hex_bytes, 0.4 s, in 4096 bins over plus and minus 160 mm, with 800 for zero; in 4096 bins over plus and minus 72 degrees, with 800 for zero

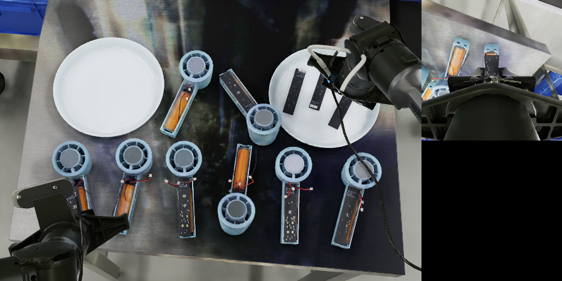R 247 808 394, 12 97 20, -87 0 50, 35. L -197 787 157, -11 89 44, -96 1 -27, 19. Camera 859, 1 94 35, 100 -1 0

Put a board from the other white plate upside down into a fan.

80D7E38678077F97F39507E680585F7F67F1830ECE
